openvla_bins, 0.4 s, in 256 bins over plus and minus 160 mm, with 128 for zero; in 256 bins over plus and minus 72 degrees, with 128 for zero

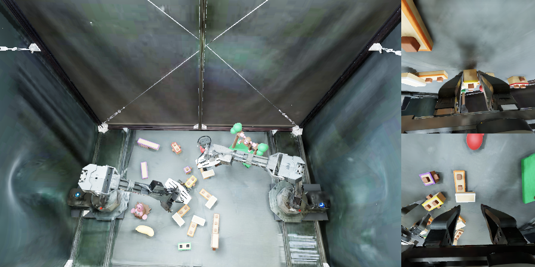R 52 176 1193, -1 45 89, 94 -31 16, 45. L -73 283 1213, 31 6 95, -76 -59 28, 30. Camera 1241, 2 -45 -89

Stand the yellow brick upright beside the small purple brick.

128 128 128 128 128 128 193 128 131 137 129 128 127 0
